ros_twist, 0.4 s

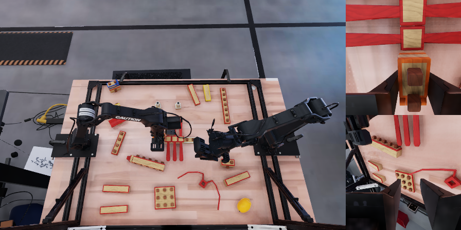R -103 -98 170, -17 61 -77, -13 -79 -60, 25. L 26 83 52, 0 0 -100, -100 1 0, 31. Camera -301 15 1024, 42 0 -91, -1 -100 0

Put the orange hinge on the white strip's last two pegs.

right_twist: {linear: {x: 0.000, y: 0.000, z: 0.000}, angular: {x: 0.00, y: 0.00, z: 0.00}}
right_gripper: {position: 0.025}
left_twist: {linear: {x: -0.007, y: 0.006, z: -0.013}, angular: {x: 0.02, y: -0.03, z: 0.00}}
left_gripper: {position: 0.000}
